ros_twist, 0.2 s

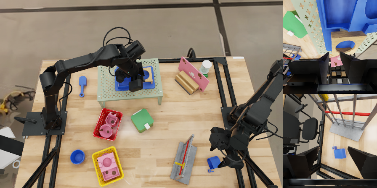R -199 -295 147, -47 39 -79, 87 8 -48, 79. L 167 1 191, 2 -49 -87, 100 4 0, 28. Camera -308 7 1020, 43 0 -90, -2 -100 -2

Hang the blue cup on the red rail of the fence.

right_twist: {linear: {x: -0.013, y: -0.129, z: -0.118}, angular: {x: -0.32, y: -1.13, z: 0.42}}
right_gripper: {position: 0.080}
left_twist: {linear: {x: 0.000, y: 0.000, z: 0.000}, angular: {x: 0.00, y: 0.00, z: 0.00}}
left_gripper: {position: 0.028}
